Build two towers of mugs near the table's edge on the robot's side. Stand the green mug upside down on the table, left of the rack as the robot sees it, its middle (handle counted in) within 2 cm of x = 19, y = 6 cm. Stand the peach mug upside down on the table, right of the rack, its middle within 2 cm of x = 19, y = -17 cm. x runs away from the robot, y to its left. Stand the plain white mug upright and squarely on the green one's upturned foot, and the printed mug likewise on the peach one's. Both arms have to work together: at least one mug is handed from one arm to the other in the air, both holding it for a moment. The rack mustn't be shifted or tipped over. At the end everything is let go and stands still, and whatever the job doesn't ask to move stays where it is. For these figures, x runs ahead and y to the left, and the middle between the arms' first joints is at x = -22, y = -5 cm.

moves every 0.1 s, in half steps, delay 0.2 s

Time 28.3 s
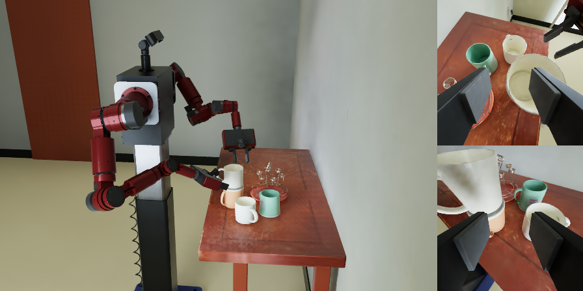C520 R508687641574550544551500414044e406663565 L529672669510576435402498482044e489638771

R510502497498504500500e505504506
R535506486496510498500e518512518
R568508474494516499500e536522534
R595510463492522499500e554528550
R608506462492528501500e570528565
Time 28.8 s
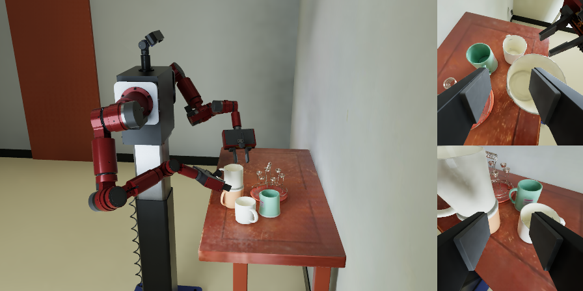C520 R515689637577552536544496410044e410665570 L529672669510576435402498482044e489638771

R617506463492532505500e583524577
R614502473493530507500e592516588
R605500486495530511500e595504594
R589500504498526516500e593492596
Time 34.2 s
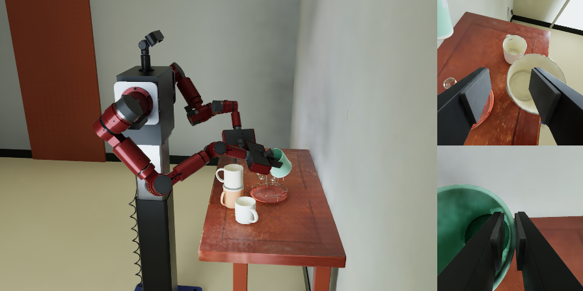C520 R566655636592528528517534408010e445665594 L529672669510576435402498482044e489638771

R460422498518490480490e477502470
R486474498507496493490e491500489
R498496498
hold
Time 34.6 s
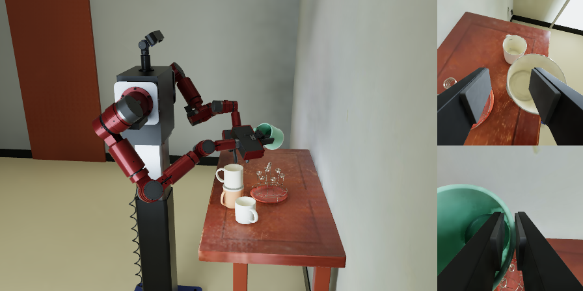C520 R557632636592501539534546418011e438666585 L529672669510576435402498482044e489638771

hold
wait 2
L496500498498498504500e500502502
L487496489491494513500e498506504
L478492480481490526500e497512506
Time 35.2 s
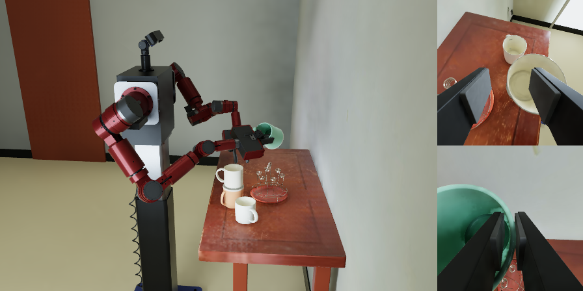C520 R557631636592500539535546419011e438666585 L529672669510576435402497482044e489638771

L469486473472486539500e493518511
L466476470468480552500e493520511
L470462467465476562500e491522513
L479450470461474567500e490524515
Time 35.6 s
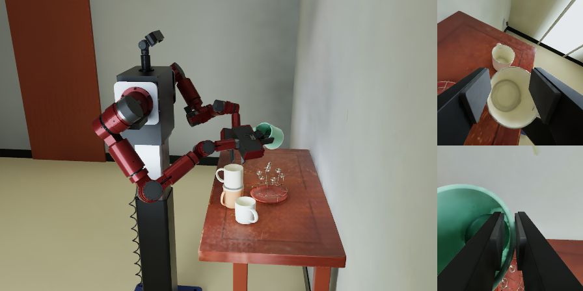C520 R557631636592500539535546419011e438666585 L523669664499565424408471476044e488641773

L489438475456472573500e488528519
L504432485456472579500e486530520
L522428498457472583500e486528518
L537428508457472581500e484528520
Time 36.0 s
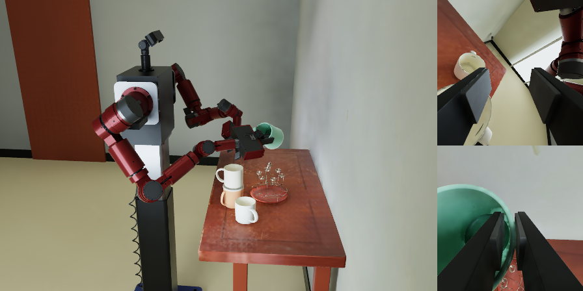C520 R557631636592500539535546419011e438666585 L519654657489529405450416480044e485647777

L551434521458472579500e484528520
L560444530462476575500e484526518
L562454537465480568500e485520514
L563464539468482560500e487518513
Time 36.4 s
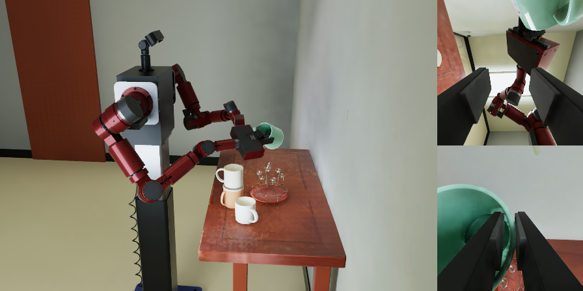C520 R557631636592500539535546419011e438666585 L530639661503494400510401506044e482652780

L554476536473486549500e489514511
L539486528480490536500e491510507
L522494518488494519500e494506505
L509500507497498506500e498502502
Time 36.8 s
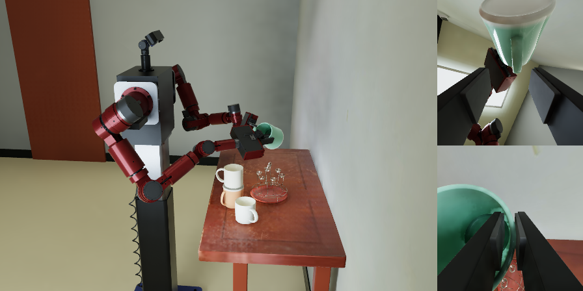C520 R557631636592500539535546419011e438666585 L540633667518479404541413527044e480655782

hold
hold
hold
hold
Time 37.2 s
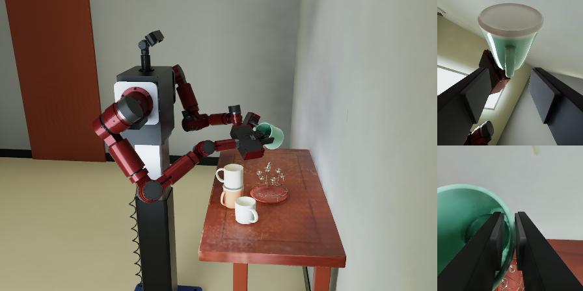C520 R557631636592500539535546419011e438666585 L542633669521477405546416530044e479655782

L509496487e504488485
L519490458e513462452
L515480432e514442430
L501476437498502500500e510448441
L495484470e503474472
L497494494
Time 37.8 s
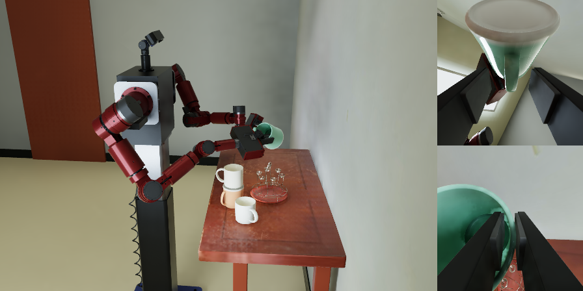C520 R557631636592500539535546419011e438666585 L545632660521477405546416530044e481649774

hold
hold
hold
L500500500500500500460
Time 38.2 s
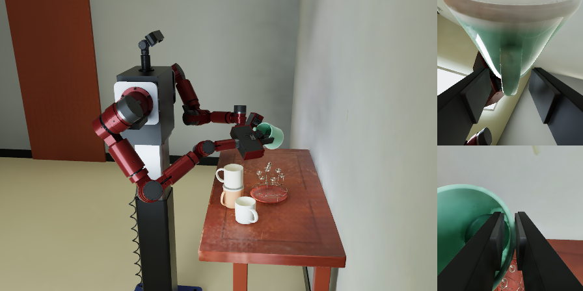C520 R557631636592500539535546419011e438666585 L544630658520477405546417530044e481646771

L500500500500500500460
L500500500500500500473
L500500500500500500486
L500500500500500500486
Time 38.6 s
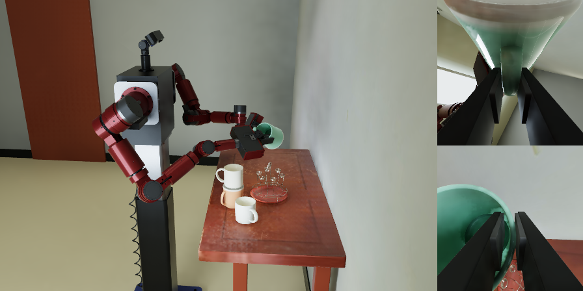C520 R557631636592500539535547419011e438666585 L544630658520477405546416530015e481646771

L500500500500500500486
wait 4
R500500500500500500534
R498500500500500500534
R498500500500500500522
hold
hold
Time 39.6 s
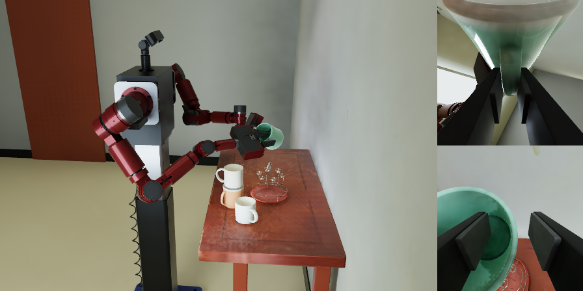C520 R556631636592500540535547419043e438666585 L544630658520477405546417530015e481647771

hold
R487498489e489502491
R456492469e464504470
R433488457e447504454
R442492468e453502461
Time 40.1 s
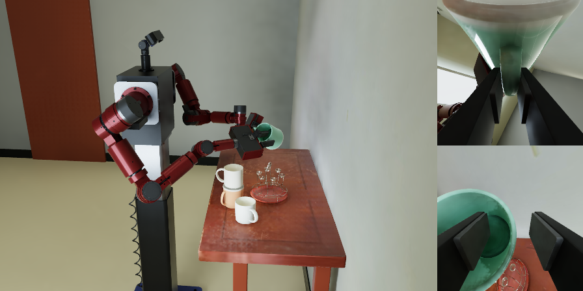C520 R552630633592500540535547419044e435667583 L544630658520477405546416530015e481647771

R474498487e478500482
R494500497
hold
hold
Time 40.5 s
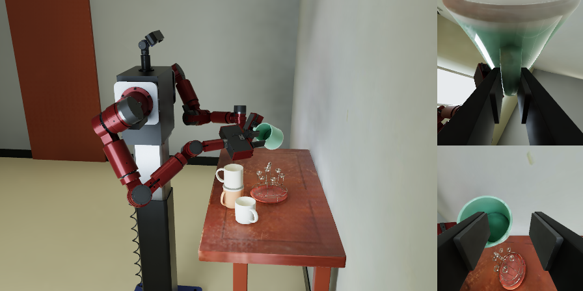C520 R545629629592500539535546419044e429667577 L544630658520477405546416530015e481647771

hold
L501504506501500494490e500500504
L500516522508500479490e502512516
L499534544517498458490e500526536
L493556567525498439490e496540555
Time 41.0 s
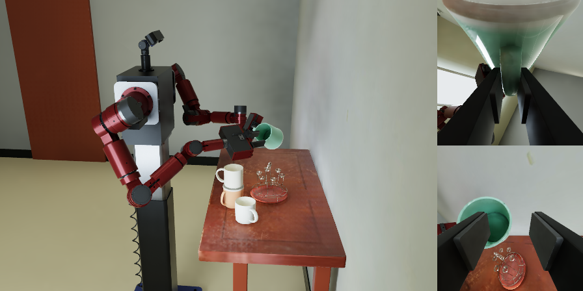C520 R545629629592500540535546419044e429667577 L544631659518478404539412528015e481648774

L485578586534500426490e492548569
L479596601541502417490e485552584
L470610614548506408490e480552595
L464620625552512406490e475548601
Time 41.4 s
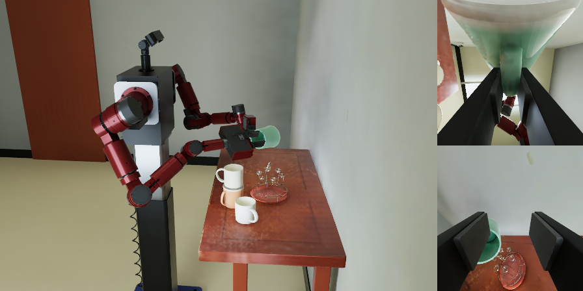C520 R545629629592500540535546419044e429667577 L541646677509494401485401504015e479656787

L458624633556518407490e469540604
L455620638557522413490e465532604
L455608638555526419490e465524600
L458594633553528430490e466514592
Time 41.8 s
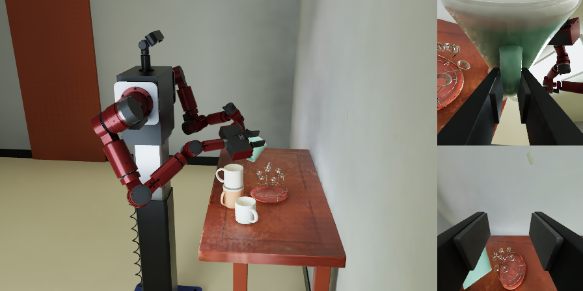C520 R545629629592500540535546419044e429667577 L532671704505531405423441477015e474665807

L463572621548526440490e469508580
L471552602539524453490e473502565
L478536577529518467490e481500546
L487518546516510482490e487498530
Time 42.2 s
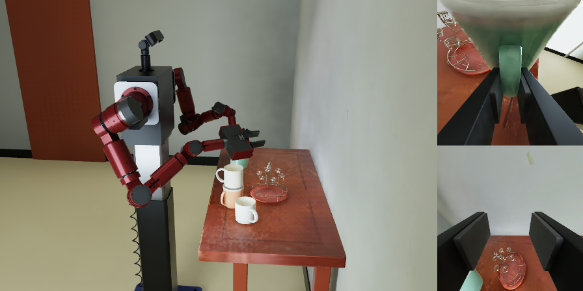C520 R545629629592500540535546419044e429667577 L525686727508557419403487481014e468667823

L494508517506504495490e497498510
hold
hold
hold
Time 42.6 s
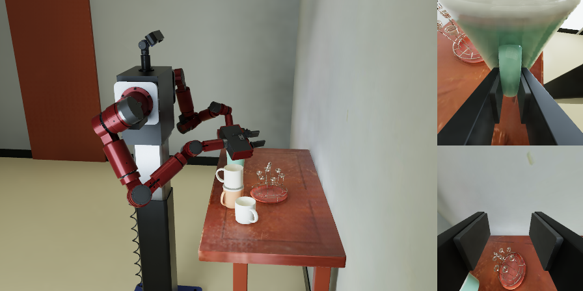C520 R545629629592500540535546419044e429667577 L522690735510565424401500487015e466667828

hold
L500512498
L500524498
L498528500
L500528500
L500528500
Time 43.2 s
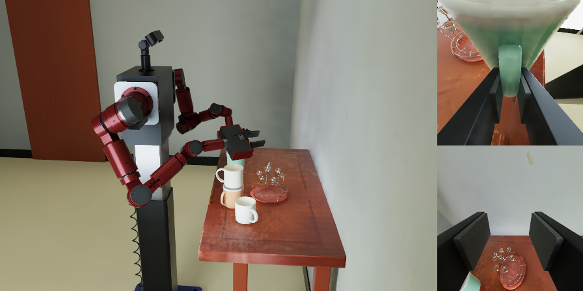C520 R545629629592500540535546419044e429667577 L523694735510564424401500487015e464668828

L500528500498500500490
L498528500
L498530500
L500530498
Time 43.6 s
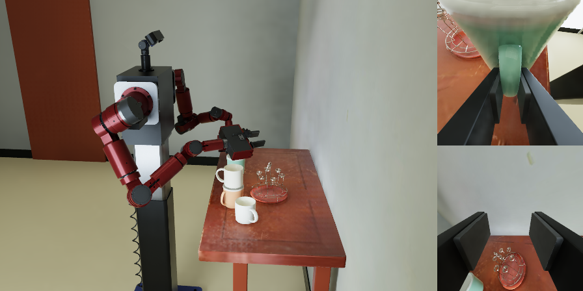C520 R545629629592500540535546419044e429667577 L523700735510564424401500487015e462669828

L500528498498500500490
L500526500
L498528500
L500528498
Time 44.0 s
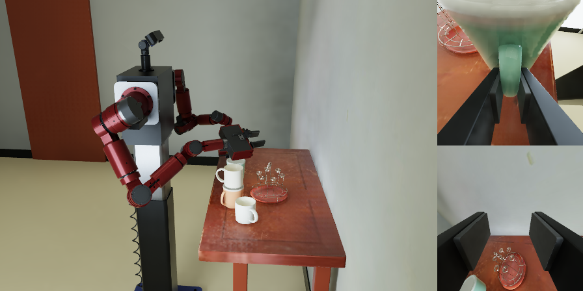C520 R545629629592500540535546419044e429667577 L523706735510563423401500487015e461670828

L500528498498500500490
L500528500
L498528500
L498516500
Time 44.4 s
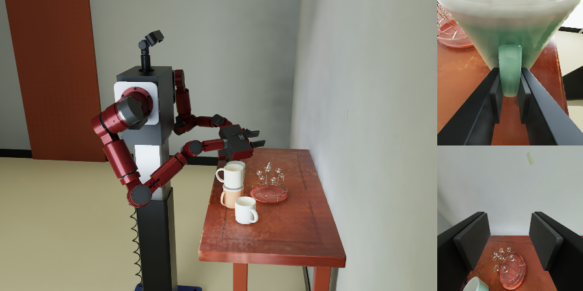C520 R545629629592500540535546419044e429667577 L523712735510563423401501487015e459670827

L500508500
L500508500
L500504500
hold
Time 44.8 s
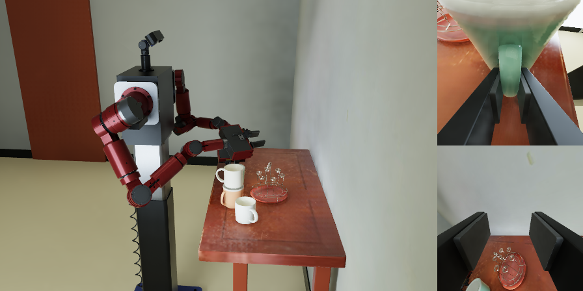C520 R545629629592500540535546419044e429667577 L523715735510563423401500487015e459671827

L500500500498500500530
L500502500498500500530
L500502500500500500519
hold
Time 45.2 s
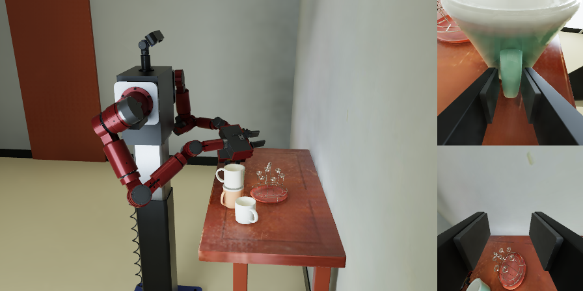C520 R545629629592500540535546419044e429667577 L523715735510562422401500487044e459671827

L499494508
L498486518
L497484525
L497486525
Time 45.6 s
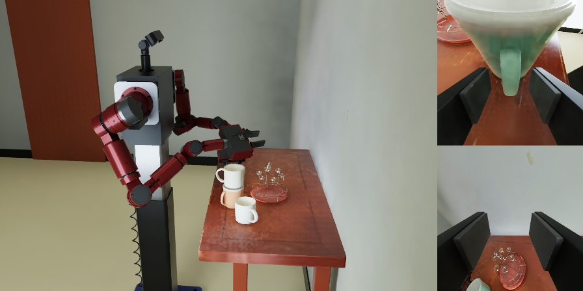C520 R545629629592500540535546419044e429667577 L523714736510562422401500487044e459671828

L499486524
L499486524
L497484525
L496486523
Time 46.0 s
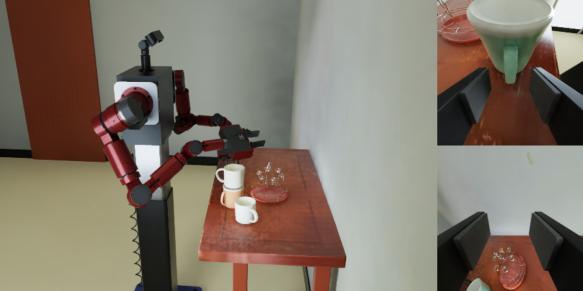C520 R545629629592500540535546419044e429667577 L522710742510562422401500487044e458670832

L499494512
L500498504
hold
hold
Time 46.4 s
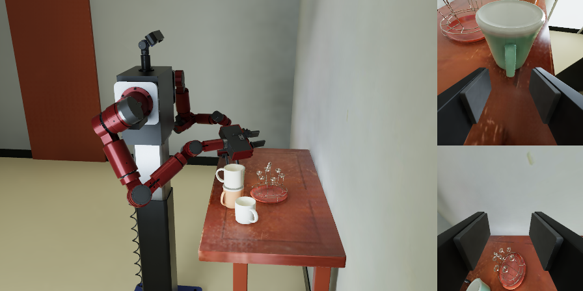C520 R545629629592500540535546419044e429667577 L521708744510562422401500487044e457669835

hold
R504510500498502502500e500502504
R510538499495506511500e500506514
R514574500492512521500e499512528
R512604501487516528500e498516540
R506624499484520534500e496518551
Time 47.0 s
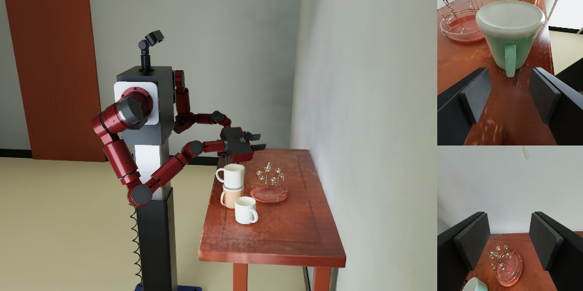C520 R547637628594509534526546415044e429668581 L521708744510562422401500487044e457669835

R496636498482524538500e496518559
R482640498480528540500e493518567
R465634496480530540500e492516571
R451620495480530538500e490512574
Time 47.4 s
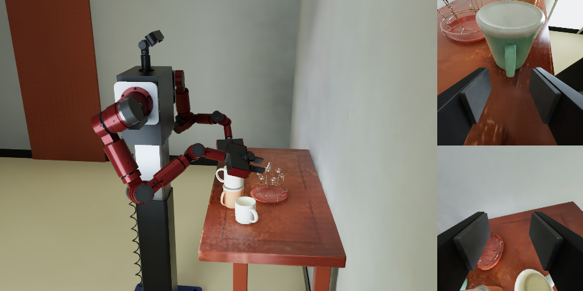C520 R547663626592536516501538407044e428671590 L521708744510562422401500487044e457669835

R441604496478528537500e488508572
R436582499480526534500e489504568
R434560499481524528500e489502562
R442540500484520522500e487500550
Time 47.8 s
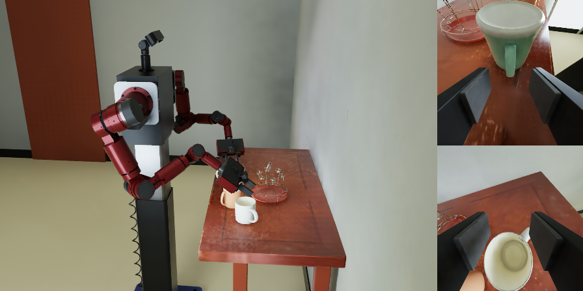C520 R536687623578561487471518406044e426674605 L521708744510562422401500487044e457669835

R454528501490514515500e492500537
R474512503495508509500e494500521
R490504503e499500510
hold
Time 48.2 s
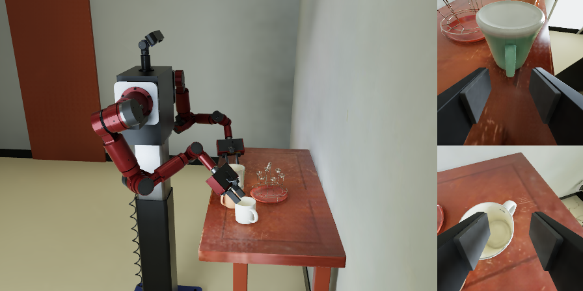C520 R524695622566569471457503410044e424674614 L521708744510562422401500487044e457669835

hold
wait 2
R506510497
R511522495500500498500
R509522495
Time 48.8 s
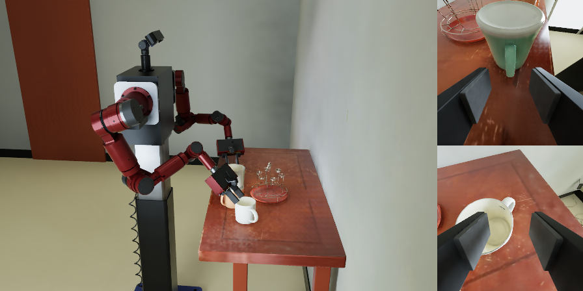C520 R524696623565570470456502410044e424674615 L521708744510562422401500487044e457669835

R509522493
R511524493
R511524493
R511524493
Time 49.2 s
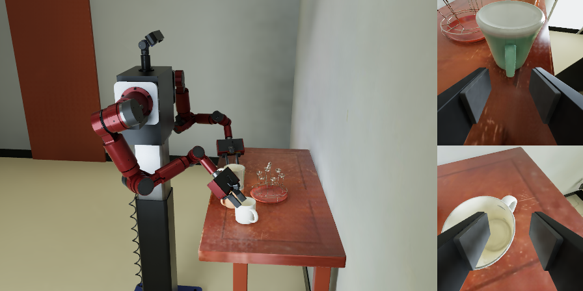C520 R527701622566569470456502410044e424674614 L521708744510562422401500487044e457669835

R511524493
R506514495
R504510496498500500486
R506512497498500500486
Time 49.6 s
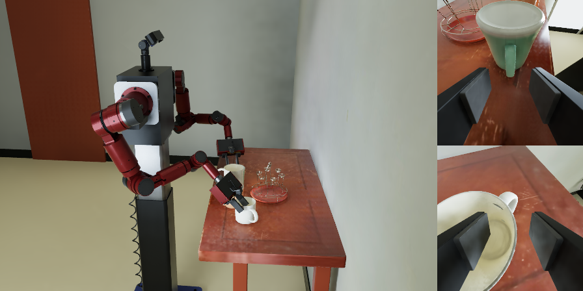C520 R529706621565569470456502410044e425674612 L521708744510562422401500487044e457669835

R504508498500500500465
R502500498500500500468
R500500498500500500485
R500500500500500500489
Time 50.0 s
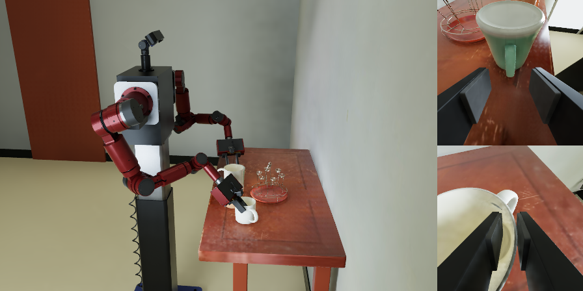C520 R530707620565569469456502410012e425674612 L521708744510562422401500487044e457669835

R500500500500500500489
R500500500500500500489
R506490499
R510478499
R514472498
R514472498
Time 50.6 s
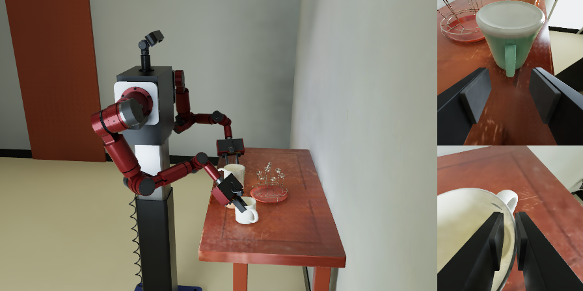C520 R530706620565569469456501410012e426674612 L521708744510562422401500487044e457669835

R514474498
R514474498
R510478499
R506488501
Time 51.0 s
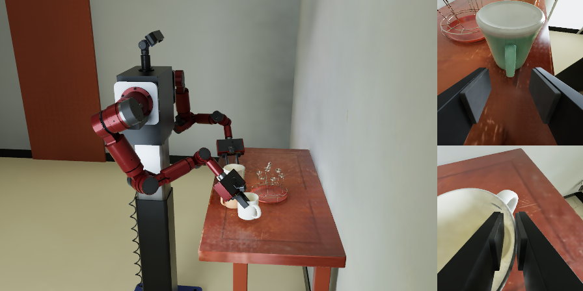C520 R533700619565569469456501410012e429673613 L521708744510562422401500487044e457669835

hold
hold
hold
hold
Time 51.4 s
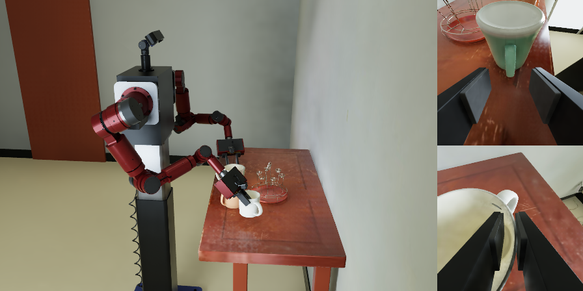C520 R534698620565569469456502410012e432672613 L521708744510562422401500487044e457669835

R514482521511500493490e508498499
R546434573538496480490e532488498
R572372627565490467490e556478500
R570328655576486463490e566470501
R544330646569482470490e563470501
R519382595544486481490e540478500
